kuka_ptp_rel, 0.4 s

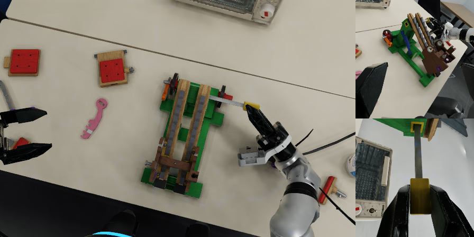R joints -68 -46 96 63 -33 -26 -83, 379 -142 121, 56 78 28, -48 3 88, 18. L joints 5 78 54 -2 -67 67 -71, 223 226 218, 47 -85 -25, -71 -53 46, 81. Camera 143 -40 808, 25 6 -97, 23 -97 0

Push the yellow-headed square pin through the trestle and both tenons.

R: PTP_REL {A1 -0.20, A2 -0.86, A3 -0.67, A4 -5.27, A5 0.62, A6 3.41, A7 2.95}
R: GRIP(0.0)
L: GRIP(81.7)
